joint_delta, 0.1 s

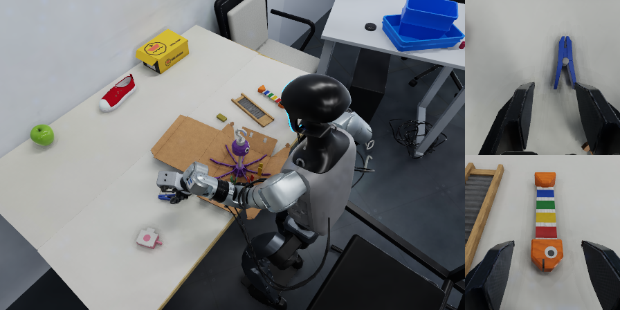R joints 6 -41 -28 -11 42 40 8, 278 -359 51, 85 -11 -51, -13 -99 -1, 59. L joints -46 1 42 -9 -51 92 76, 321 242 36, 43 32 -84, 60 -80 0, 37. Camera -145 516 958, 37 -46 -81, -78 -63 0

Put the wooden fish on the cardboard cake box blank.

R500500500500500500500499 L484500487502495502509499
